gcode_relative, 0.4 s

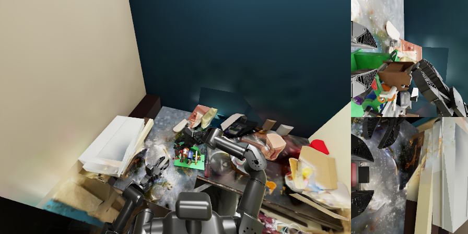R 536 69 259, 15 76 -63, 98 -19 0, 49. L 455 148 184, 82 -56 -14, -55 -83 6, 34. Camera -75 76 1192, 70 -1 -71, -2 -100 0

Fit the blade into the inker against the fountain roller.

T1 G91 G1 X-0.2 Y-3.6 Z1.5 A0.0 B0.0 C0.0 S51.0
